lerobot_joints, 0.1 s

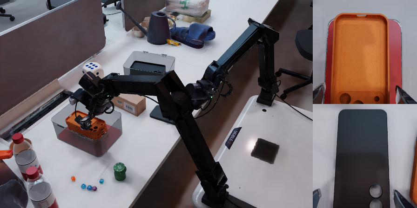R joints 61 108 69 -29 28 50, 268 23 41, 54 7 -84, 11 -99 -1, 88. L joints -2 119 101 -40 -3 -5, 527 289 92, 49 3 -87, 7 -100 1, 86. Camera -120 866 853, 40 -66 -63, -85 -52 0
{"right_j1.pos": 60.9, "right_j2.pos": 108.4, "right_j3.pos": 69.2, "right_j4.pos": -29.2, "right_j5.pos": 28.3, "right_j6.pos": 49.7, "right_grip.pos": 99, "left_j1.pos": -2.3, "left_j2.pos": 119.3, "left_j3.pos": 100.8, "left_j4.pos": -39.6, "left_j5.pos": -3.4, "left_j6.pos": -5.2, "left_grip.pos": 97}

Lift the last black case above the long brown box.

{"right_j1.pos": 60.8, "right_j2.pos": 108.9, "right_j3.pos": 68.9, "right_j4.pos": -28.8, "right_j5.pos": 30.0, "right_j6.pos": 49.5, "right_grip.pos": 100, "left_j1.pos": -2.3, "left_j2.pos": 119.1, "left_j3.pos": 100.5, "left_j4.pos": -39.6, "left_j5.pos": -3.4, "left_j6.pos": -5.3, "left_grip.pos": 100}
